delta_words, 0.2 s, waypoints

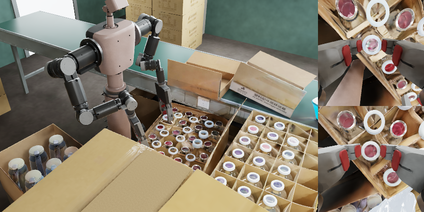R -89 1308 1468, 24 96 10, 39 0 -92, 55. L 58 1309 1775, 15 99 0, 42 -6 -91, 58. Camera 1319, 0 56 83, 100 0 0

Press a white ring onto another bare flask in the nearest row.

R left 1 down 5 away 1 tipaway 0 close 1 L down 4 tipaway 0 close 1
